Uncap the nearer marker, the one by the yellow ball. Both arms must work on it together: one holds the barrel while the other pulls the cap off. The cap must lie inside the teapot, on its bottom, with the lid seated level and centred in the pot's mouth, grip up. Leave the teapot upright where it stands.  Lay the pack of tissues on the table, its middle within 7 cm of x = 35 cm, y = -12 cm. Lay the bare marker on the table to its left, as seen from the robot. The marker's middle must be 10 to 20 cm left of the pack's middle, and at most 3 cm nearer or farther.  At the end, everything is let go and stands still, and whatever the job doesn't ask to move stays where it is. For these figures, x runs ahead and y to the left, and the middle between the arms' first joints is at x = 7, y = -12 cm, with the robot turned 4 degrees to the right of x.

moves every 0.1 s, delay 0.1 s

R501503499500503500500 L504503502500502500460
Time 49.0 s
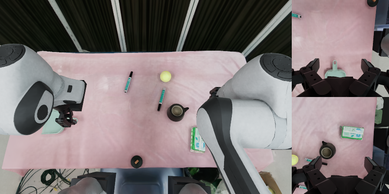C568 R564642290502600501496501400085e559559171 L439645294500600497498497400085e434558178

R501506499500505500500 L509505504500505500460
R502514497499512499500 L520512510500511500464
R504522495499517499500 L531520515500517500473
R504522495499515499500 L528520514499515500484
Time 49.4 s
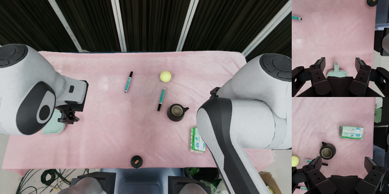C568 R564643289502600501491501400085e559559171 L441646295500600498493498400057e434558179

R504525495498516499500 L532524515498516500493
R504527496498518499500 L535526517498518499500
R503525497499517499500 L532523517499517499500
R503527497499518499500 L536524519499518499500
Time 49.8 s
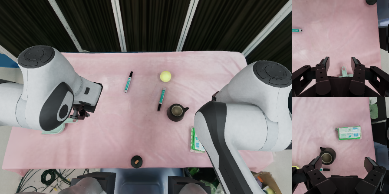C568 R565649288503600499474500403085e557558171 L450652299499600499474498403045e432555186

R503528497499519499500 L539525520498520498500
R502525497499517500500 L535522519498517498500
R503526497498518500500 L538524520498518498500
R503527497498520500500 L539525521498519499500
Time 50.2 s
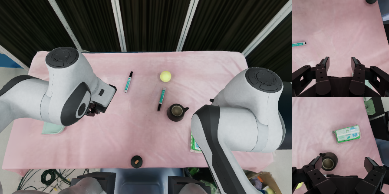C568 R566654286504600497461499408085e555558173 L458657303499600499459499409045e433552194

R503525497498518500500 L536523519498518499500
R503527497498519500500 L538524519498519499500
R503528496499520499500 L540526521498520499500
R502526497499517499500 L535523519498517499500
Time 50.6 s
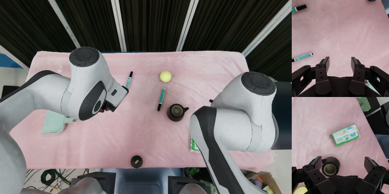C568 R567661285504600495444498417085e553556176 L469663308498600500441499419045e435551206

R502527496499518499500 L537525520498518499500
R502528496498519500500 L539527521498519499500
R502525496498518500500 L535524519498517499500
R503527496498518500500 L537526520498519499500
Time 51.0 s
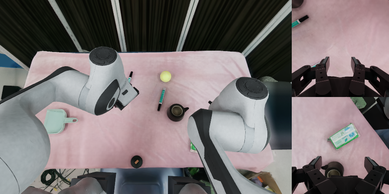C568 R568666284504600494433498425085e552556179 L477668312499600500429499429045e438550215

R503528496498520500500 L539527522498520499500
R503526497499518500500 L535525520499518499500
R503527496499518499500 L537527521499519500500
R503528495498519499500 L538528522499520500500
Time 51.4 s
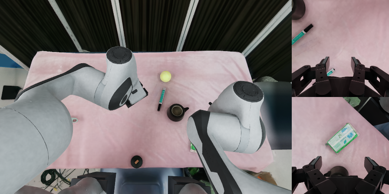C568 R569671283504600492422498437085e551554183 L487673317500600499418499443045e442551225

R502525496498517499500 L533526520499518501500
R502527495498518500500 L535527521499519501500
R503528496498520500500 L537529523500520501500
R503526496499518500500 L533526521500518501500
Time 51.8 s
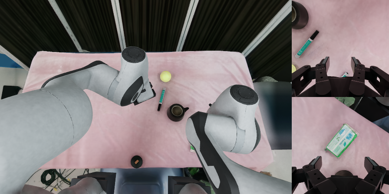C568 R570677282503599490413498450085e551553187 L497679321500600499409499459045e447554234

R503527495498518500500 L535528522500519501500
R502528495498519500500 L537529523500521500500
R502526495498518500500 L534526521500519500500
R502527495498519499500 L536528522500519500500
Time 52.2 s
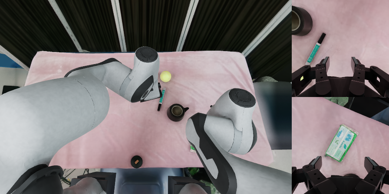C568 R571684280502599488405498467085e551552193 L507685327500600500402500479045e452558244

R502529495498520499500 L538530523500521501500
R502526495499517500500 L533528521500518501500
R502528495498518500500 L534532521500520500500
R502528494498519500500 L533534520500520500500
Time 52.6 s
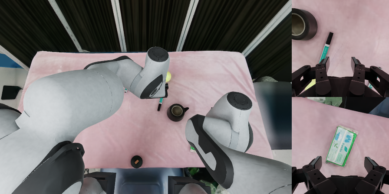C568 R572689279501599487401499483085e552551199 L516691331500600500400500497045e457564252

R502526495498518500500 L529533519500518500500
R501525495498516500500 L526533517500516500500
R500522496499514500500 L522530515500514500500
R500520496499513500500 L519527513500513500500
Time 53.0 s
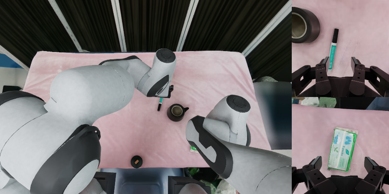C568 R573695278500599485400500498085e554550205 L523698335500600500401500512045e460569259

R500518496499511500500 L516524511500511500500
R499516496499510500500 L514520510500509500500
R499514497499509500500 L512518508500508500500
R499513497499508500500 L511516507501507500500
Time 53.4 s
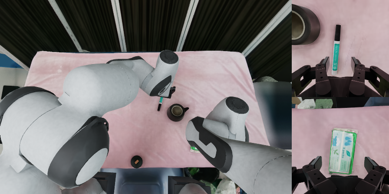C568 R573698277499599485400500506085e555550209 L526703337500600499402500521045e462573263

R500513497499507500500 L510516506501507500500
R500513497500507500500 L510516506501507500500
R500512497500507500500 L509516506500506500500
R500511497500506500500 L508514505500505500500
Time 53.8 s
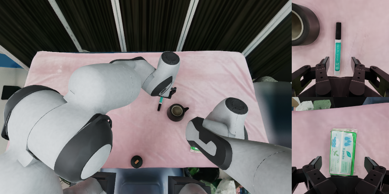C568 R573699277499599485401500511085e556550211 L527705337500600499403500526045e463575265

R499509497499504501500 L507511505500503500500
R499508497499503501500 L506509504
R499507498 L505508503
R499506498 L505508503
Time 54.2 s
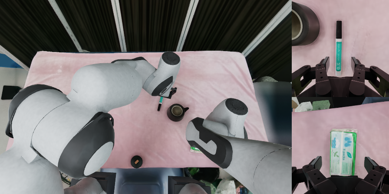C568 R574700277498599484401500512085e556550212 L528706338500600499404500526045e464576266

R499506499 L504508502
R499504499 L504507502
R499503500 L503505502
L502503502
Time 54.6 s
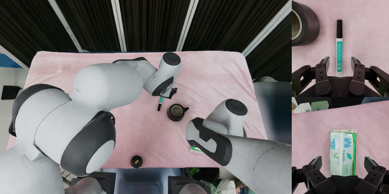C568 R573702276497599484401500514085e557550213 L528708338499600499404500528045e464577267

hold
hold
hold
L499498499
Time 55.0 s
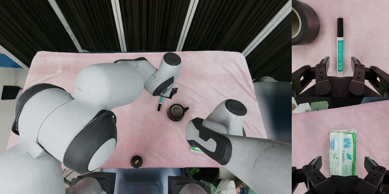C568 R573702277497599484401500514085e557551215 L529708339500600499404500528045e465578267

L499499499
L499499499
L499499499
L499499499
L499499499
L499499499
L499499499
L499499499
L499499499
R501507499 L499506496
R501516499 L499514493
R501524499 L499522494
R501531497 L499528495
R501531495 L499527496
R500529493 L499525498
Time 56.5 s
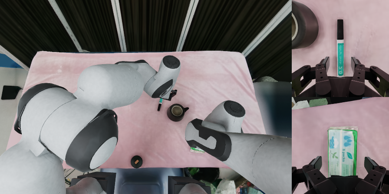C568 R573706277497599485401499515085e559551219 L529712337500600499404500529045e465579268

R500521494 L499517499
R500513496 L498510501
R501507498 L498506502501497501500
R502504499 L498504502501497501500
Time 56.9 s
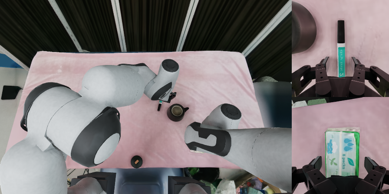C568 R573711276496599484401499515085e563552226 L529717336500600499405501530045e466581270

R502503500500499499460 L498504502501497501460
R502503499500499499460 L498504502501497501460
R502504499500499499460 L499504502501498501460
R501503499500499499460 L500503501501499501469
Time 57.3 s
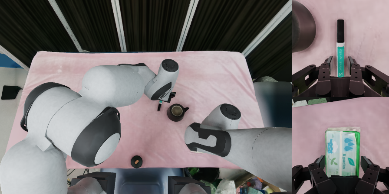C568 R573711276497599484401500515062e563552226 L528717337500600499404500528022e466581270

R501503498500500500460 L501502500501499500478
R500503498500500500460 L501502500500500500485
R500504497499500501460 L501502500500500500485
R500504497499500501460 L501502500500500500485
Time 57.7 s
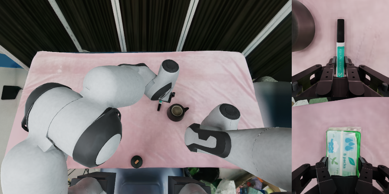C568 R573711276498599485401500514053e563552225 L528717337499600500404500527015e466581269

R500504497 L501502500
R500504497
R500504497
R500504497
R500500497 L500497500
R500497497 L499493500
R500487497 L495483501
R500477497 L491473501
R499462497 L489457501
R497449498 L485444500
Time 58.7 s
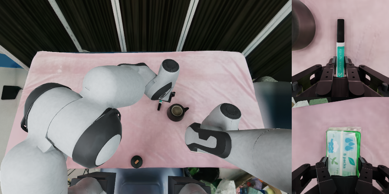C568 R574709276498599484401500515053e561552221 L529714339500600501404500527015e465580268

R484444501501495500490 L477444494496495500490
R471445503502492501490 L471448488493490499490
R456459503502488501490 L466462482491485498490
R447473502501486502490 L464474479489481497490
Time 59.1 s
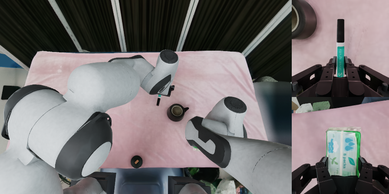C568 R572698278500599484401502513053e555550211 L525703341500600502402500521015e462574265

R454485499500488502490 L470484479490484497490
R454492498499488503490 L472488478490483497490
R453495499498489503490 L472488477489482496490
R459495499498491503490 L478487478490484497490
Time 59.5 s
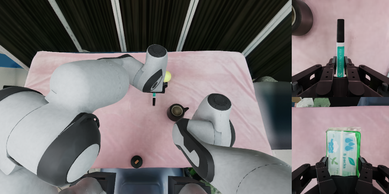C568 R559694279503599485400503498053e551551204 L515700339503600496400504501015e457570262

R454495501498490503490 L475485479490483496490
R449496503498490503490 L473483479490481496490
R455496502498492504490 L478483479491485496490
R451497503497491504490 L475483479490484496490
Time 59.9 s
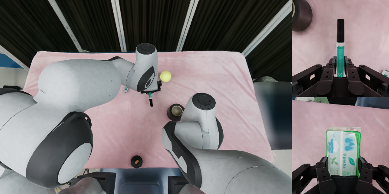C568 R548694281505599486401503487053e550551204 L508700338508599491402506484015e454568261

R449498503497490504490 L474483478490482496490
R455498502497492503490 L479484479491484496490
R451498502497491503490 L476484479490483496490
R449499502497490503490 L475484478490481496490
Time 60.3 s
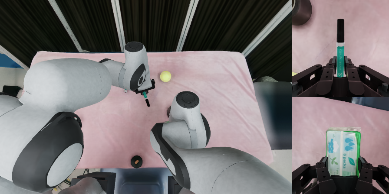C568 R537694283506599487403503477053e550551207 L501699336512598487406507467015e451566259

R456498502497492503490 L479484480491484496490
R454499502497491502490 L477484480491483496490
R452499503497490502490 L475483479490482495490
R460499502497491501490 L479484480491485495490
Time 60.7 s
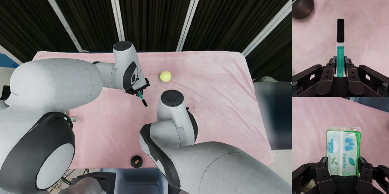C568 R525694284506599487405501467053e549551212 L494698334517597484414507450015e448564258

R457501503497489501490 L476484480491484495490
R455504503498487500490 L475483480491481495490
R462504502498490500490 L481484481492484495490
R464512502498489500490 L480483481491484495490
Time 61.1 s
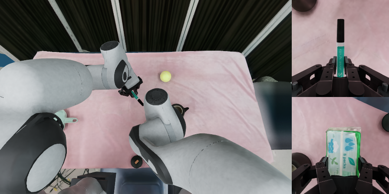C568 R514695285507599487410501457053e549552218 L487697333523596482424506435015e445563256

R470517502498489501490 L481483481491484495490
R474520502498489501490 L482483481492485495490
R480521500498491501490 L483484482492485494490
R485519499498493501490 L485484482493487494490
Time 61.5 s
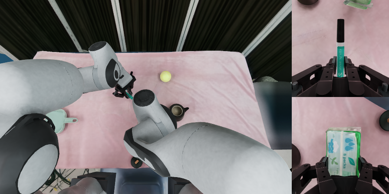C568 R508700286509599488415501447053e549553227 L480696331527594481435503424015e442561254

R489516499498495501490 L488484483493488495490
R492512500499496500490 L491485483494490495490
R494509501499497500490 L494485484495491495490
R495506501 L498485485496494495490
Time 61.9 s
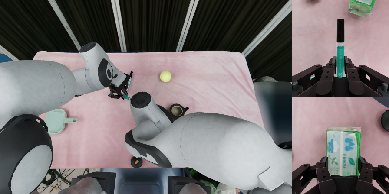C568 R506704286509599487417500444053e550555233 L476695330530593481443501418015e441560253

R495505500 L498485485496494495490
R496505500500498499490 L497485486495494495490
R496505500500497499490 L496485486495493495490
R497503500 L497486487496495495490
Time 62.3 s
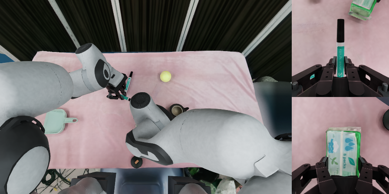C568 R506706286509599487418500443053e550556236 L474695329532593481448500414015e440560252

R497502500 L500486487497497495490
R497500500 L503487487497499495490
R498499501 L505487488497499495490
R498499501 L505487488497500495490
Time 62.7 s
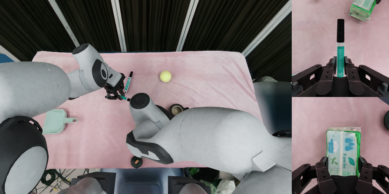C568 R506707286509599487419499442053e550557237 L473695329533592481451500413015e440559251

R498499501 L505487488497500495490
R498499500 L504488491498500496490
L502491494
L501495496
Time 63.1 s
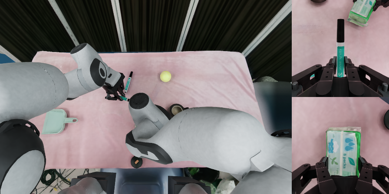C568 R505707286509599487419500441053e550557237 L474692326536591479452499412015e439559249

L501499498
L501502499
L501503500
L501503501
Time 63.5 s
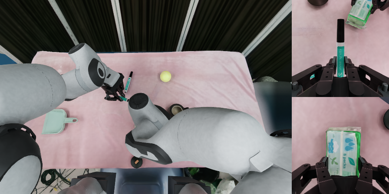C568 R505707286509599487419500441053e550557237 L474691325537590479451499413015e439558248

L501502502
L500502503
L500502503
L500502503
L500502503
L500502503
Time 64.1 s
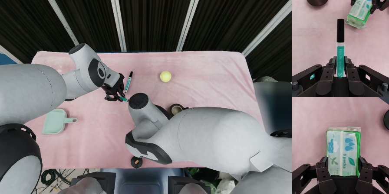C568 R505707286510599487419500441053e550557237 L474691325537590479451499413015e439558248

L500502503
R500503500 L500502503
R499507501 L500501503
R499511501 L500501503
R499514501 L500500503
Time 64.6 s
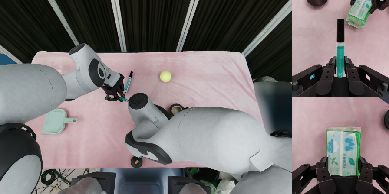C568 R506707286510599487419501441053e550557238 L474691325537590478451499413015e439558248

R498514500 L500500503
R497514500
R496511501
R495508501
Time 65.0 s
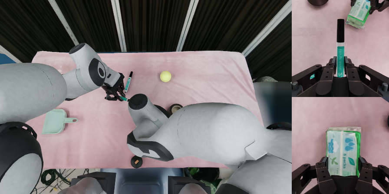C568 R507710286512598486419501441053e550558241 L474691326537590479451499413015e439558249

R494506502501500503490
R495506501501500503490
R495506501501500503533
R495506501501500503533
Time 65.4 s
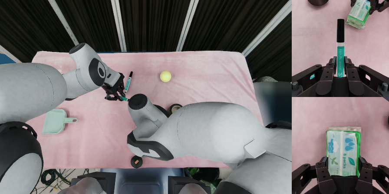C568 R506710286512598486419501441053e550559241 L474691326537590479451499413015e439558249

R496506500501500502533
R498505499500500502524
R499502499500500501515
R500499500501500500506
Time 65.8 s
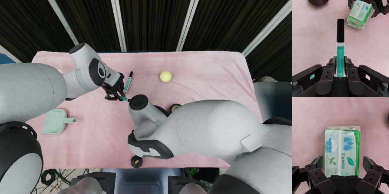C568 R505712286509599486419499441085e550559243 L474691326537590479451500413015e439558249

R501498500
R501497500
R502497500
R502497500
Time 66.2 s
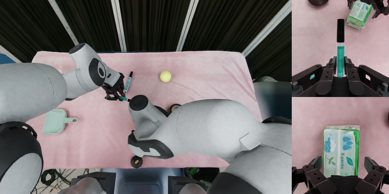C568 R505713286509599487419499441085e550559243 L474691326537590479451500413015e439558249

R502497500
R502497500
R502497500
R502491500
R502485499
R502468500
R502452499
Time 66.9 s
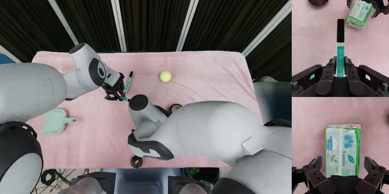C568 R505710287509599488419501441085e550558240 L474691326537590479451500413015e439558249

R503446506502496504460
R505447513507491509460
R507453519511488513460
R509460522513487515469
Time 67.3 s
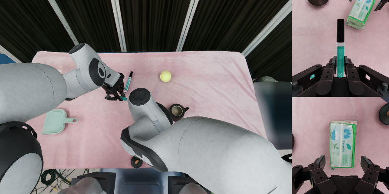C568 R503695292502600495422498438061e549553225 L474691326537590479451500413015e439558249

R509464525515486516479
R508467527515486517488
R503469528515485517500
R498471527516485518500
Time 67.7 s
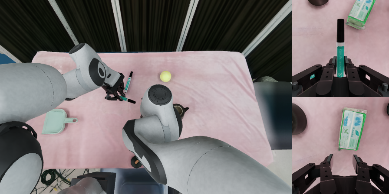C568 R505684301485598509430496428040e550551213 L474691326537590479451500413015e439558249

R489476525516485518500
R485481522515486516500
R486489515511488512500
R483493513509490510500
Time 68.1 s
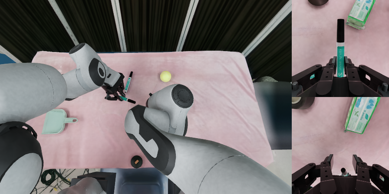C568 R503677308467592521440497420040e552551210 L474691326537590479451500413015e439558249

R481495514508491509500
R480497514507492509500
R481500514506493508500
R483502514505494507500
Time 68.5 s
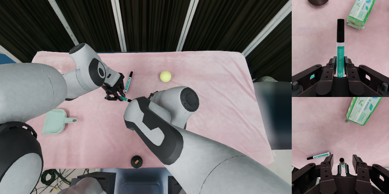C568 R499674310459588525445498416040e552551210 L474691326537590479451499413015e439558249

R486505513504495505500
R486505512503496504500
R485506512503496504500
R484505512504496505500
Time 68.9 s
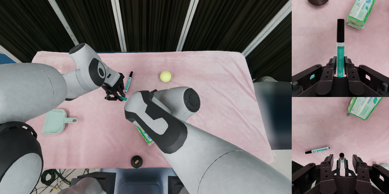C568 R497673312454585527449499414040e552551212 L474691326537590479451499413015e439558249

R485505511503497504500
R488506510502497503500
R491506508502498502500
R492506507
